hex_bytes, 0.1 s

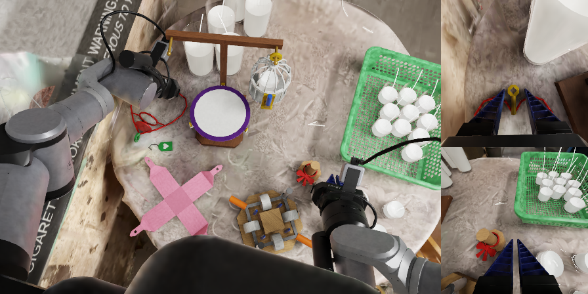R 287 857 207, 17 64 75, 98 0 -22, 11. L -149 900 488, 22 85 49, 92 -1 -39, 45. Camera 914, 0 95 32, 100 0 0

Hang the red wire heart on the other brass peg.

800800800800800800E5E7FE8058027F87F9812DA7
